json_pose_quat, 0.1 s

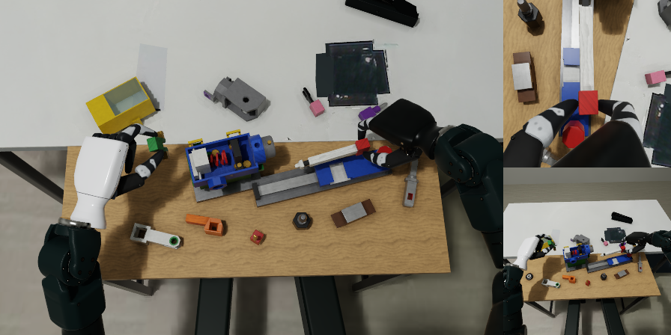R 502 -160 101, -8 45 -89, 96 28 6, 16, tips 7 76 187, 23 116 185, 7 87 132, -14 98 127, -34 112 121. L 468 197 200, 52 -79 -32, 82 35 45, 22, tips 11 103 181, 1 134 195, 15 94 146, 37 102 140, 57 114 131. Camera 180 39 1017, 29 0 -96, 1 -100 0
{"right": {"position": [0.502, -0.160, 0.101], "rotation": [0.170, -0.578, -0.781, -0.164], "gripper": 0.016, "thumb": [0.007, 0.076, 0.187], "index": [0.023, 0.116, 0.185], "middle": [0.007, 0.087, 0.132], "ring": [-0.014, 0.098, 0.127], "little": [-0.034, 0.112, 0.121]}, "left": {"position": [0.468, 0.197, 0.200], "rotation": [0.564, 0.550, 0.598, -0.145], "gripper": 0.022, "thumb": [0.011, 0.103, 0.181], "index": [0.001, 0.134, 0.195], "middle": [0.015, 0.094, 0.146], "ring": [0.037, 0.102, 0.140], "little": [0.057, 0.114, 0.131]}}

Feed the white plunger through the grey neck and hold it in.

{"right": {"position": [0.521, -0.155, 0.113], "rotation": [0.170, -0.582, -0.776, -0.175], "gripper": 0.000, "index": [0.023, 0.116, 0.184]}, "left": {"position": [0.469, 0.197, 0.202], "rotation": [0.566, 0.548, 0.598, -0.143], "gripper": 0.000}}
